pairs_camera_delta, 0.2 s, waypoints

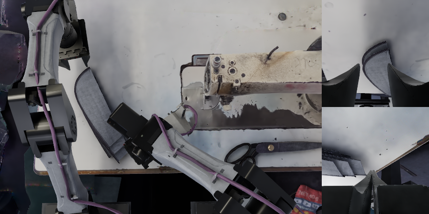R -63 120 1015, -8 16 98, 62 78 -7, 0. L -220 -116 1047, 4 20 98, 98 -19 0, 43. Camera 1059, 0 -23 -97

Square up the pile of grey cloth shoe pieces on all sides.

R: position x=-1 y=+44 z=+1 rotation rx=-0.5 ry=-1.2 rz=+0.7 | L: position x=+6 y=-28 z=+25 rotation rx=-0.9 ry=-1.6 rz=+2.0 grip=+12
